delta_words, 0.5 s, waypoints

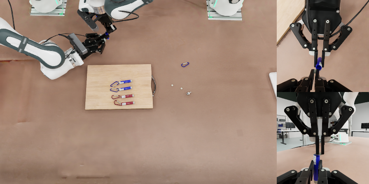R -161 944 618, 78 0 62, 62 1 -78, 13. L -142 909 625, 4 100 2, -63 1 77, 7. Camera 1030, 0 95 32, 100 0 0

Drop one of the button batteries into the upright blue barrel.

R right 1 away 1 tipaway 0 close 13 L left 5 up 9 away 1 tipaway 1 close 7
